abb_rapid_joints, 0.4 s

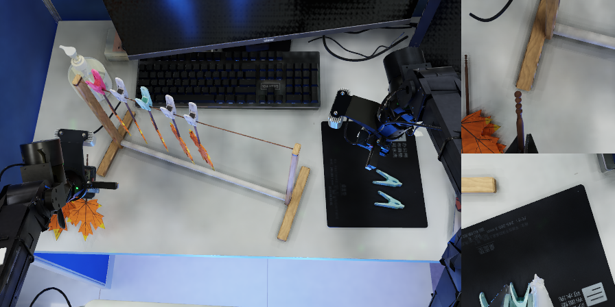R joints 8 108 96 -68 -14 -63, 391 -207 134, 8 26 -96, 95 -32 -1, 16. L joints 10 71 46 -32 3 12, 309 342 108, 49 2 -87, -4 -100 -5, 2. Camera 7 -19 987, 38 8 -92, 5 -100 -6
T_ROB_R: MoveAbsJ [8.3,108.5,96.4,-68.0,-14.3,-63.1], vmax, fine, tool0;
T_ROB_R: g_MoveTo 15.7;
T_ROB_L: MoveAbsJ [9.6,71.0,46.2,-32.2,3.4,12.2], vmax, fine, tool0;
T_ROB_L: g_MoveTo 2.3;

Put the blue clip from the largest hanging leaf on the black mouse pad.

T_ROB_R: MoveAbsJ [6.1,113.2,94.1,-65.7,-7.2,-65.9], vmax, fine, tool0;
T_ROB_R: g_MoveTo 0.0;
T_ROB_L: MoveAbsJ [15.4,87.2,58.5,-39.6,-3.1,14.7], vmax, fine, tool0;
T_ROB_L: g_MoveTo 0.0;
